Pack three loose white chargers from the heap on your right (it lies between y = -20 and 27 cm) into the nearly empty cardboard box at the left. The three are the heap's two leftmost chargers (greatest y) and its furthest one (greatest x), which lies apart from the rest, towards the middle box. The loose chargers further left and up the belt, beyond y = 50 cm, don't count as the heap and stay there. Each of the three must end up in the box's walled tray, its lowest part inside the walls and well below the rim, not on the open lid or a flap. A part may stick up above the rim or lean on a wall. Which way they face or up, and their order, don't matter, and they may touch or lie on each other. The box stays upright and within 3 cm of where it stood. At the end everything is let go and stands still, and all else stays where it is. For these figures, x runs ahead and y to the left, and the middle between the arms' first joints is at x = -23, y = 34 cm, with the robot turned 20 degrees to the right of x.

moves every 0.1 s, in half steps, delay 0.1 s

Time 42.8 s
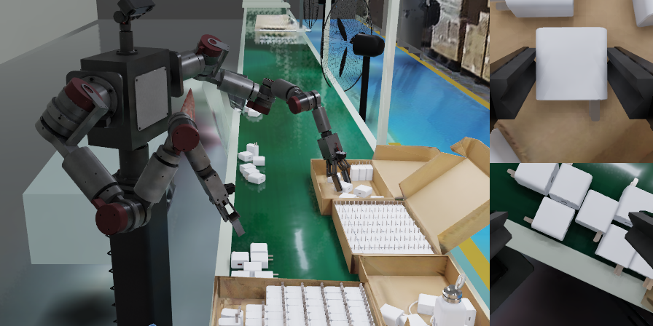C520 R494684612538591518542500409082e430657581 L592711754533591474437501423059e522630827

hold
hold
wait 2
L500472500500500500506
L500444500500500500506
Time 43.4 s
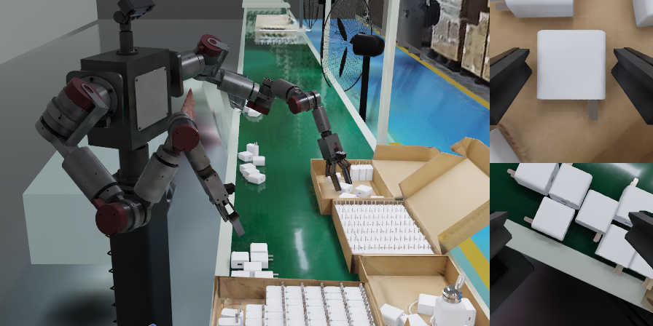C520 R494684612538591518542500409082e430657581 L592710754533591474437501423063e522630827

L502412499500500500518
L504394499500500500516
L506390498497500499510
L504394499
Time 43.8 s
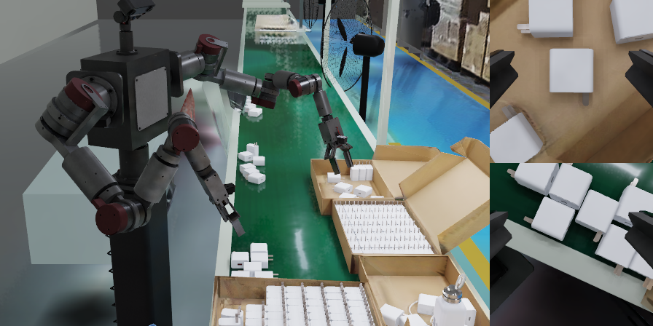C520 R494684612538591518542500409082e430657581 L592693754533591474437501423080e525624828

L504438499
L504478499
hold
hold
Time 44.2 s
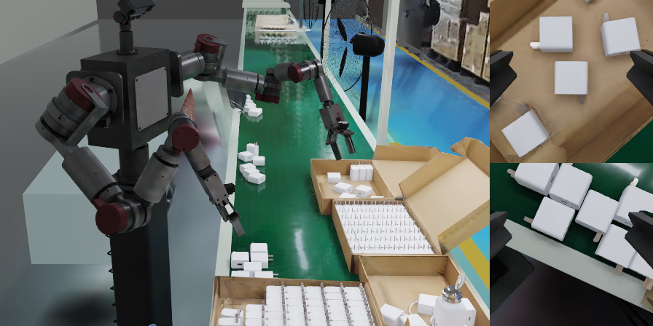C520 R494684612538591518542500409082e430657581 L592682754534590473437500422080e526619828

hold
hold
hold
hold
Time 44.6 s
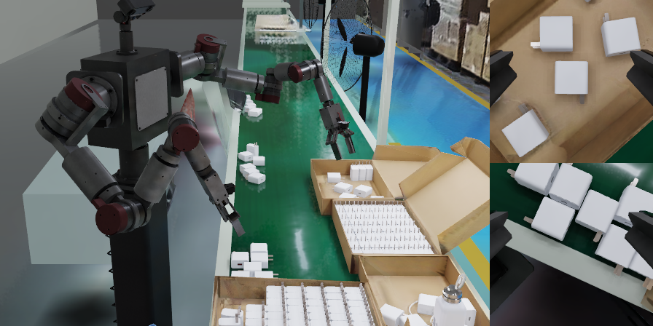C520 R494684612538591518542500409082e430657581 L592682754534590473437500422080e526619828

hold
hold
hold
hold
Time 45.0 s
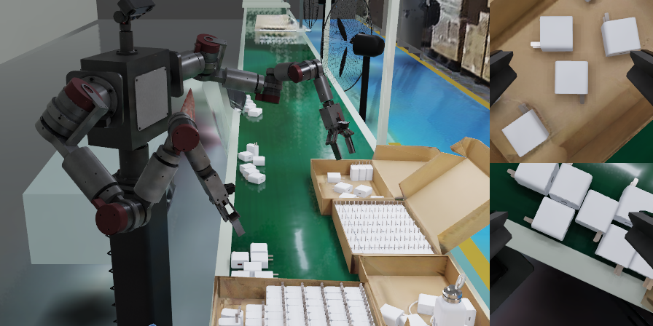C520 R494684612538591518542500409082e430657581 L592682754534590473437500422080e526619828

hold
hold
hold
hold
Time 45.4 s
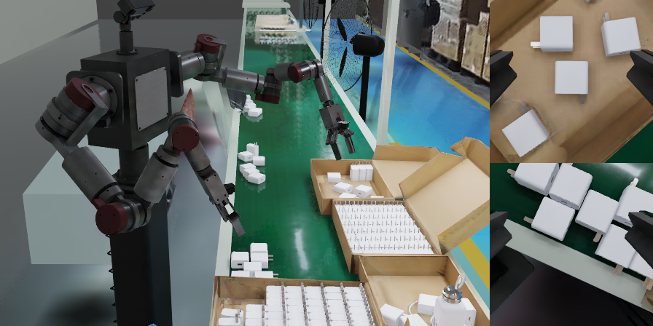C520 R494684612538591518542500409082e430657581 L592682754534590473437500422080e526619828

done
